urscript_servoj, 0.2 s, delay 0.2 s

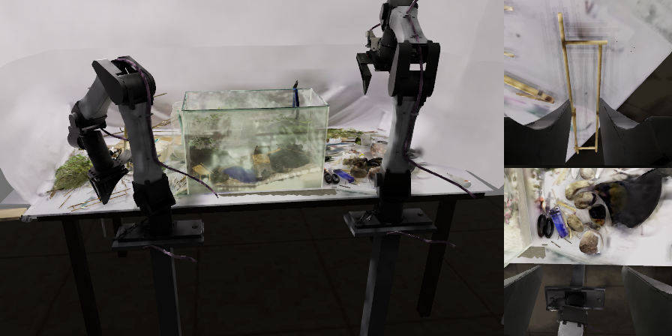R joints -11 86 111 -87 -6 -10, 277 -352 301, 47 1 -88, 1 -100 -1, 87. L joints 45 97 57 -57 10 104, 180 495 18, 5 -21 -98, -85 -52 7, 28. Camera -911 157 578, 91 -9 -40, -10 -100 0
servoj([-0.1880, 1.4988, 1.9299, -1.5238, -0.1029, -0.1701]) # right
rq_move(0) # right
servoj([0.7844, 1.6924, 0.9974, -0.9963, 0.1820, 1.8159]) # left
rq_move(171) # left

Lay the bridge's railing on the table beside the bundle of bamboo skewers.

servoj([-0.1980, 1.4431, 1.7149, -1.4342, -0.0726, -0.1181]) # right
servoj([0.7850, 1.6854, 1.0031, -1.0102, 0.1804, 1.8161]) # left
rq_move(131) # left
